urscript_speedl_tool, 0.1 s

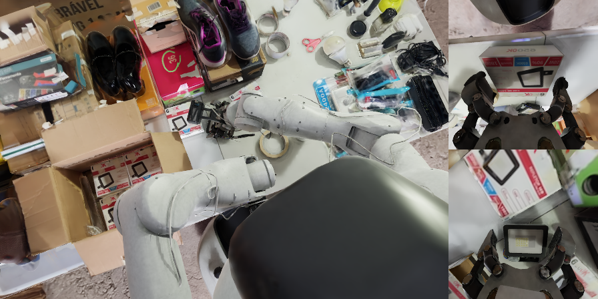R -42 1047 270, -49 87 10, 21 0 98, 112. L 70 1043 63, 0 100 0, -96 0 -29, 120. Camera 1069, 0 99 16, 100 0 0

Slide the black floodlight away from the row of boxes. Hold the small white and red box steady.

speedl(in_tool([-0.012, -0.001, 0.005, 0.00, 0.00, 0.00]), a=5) # right
rq_move(18) # right
speedl(in_tool([-0.001, 0.001, 0.013, 0.00, 0.00, 0.00]), a=5) # left
rq_move(0) # left
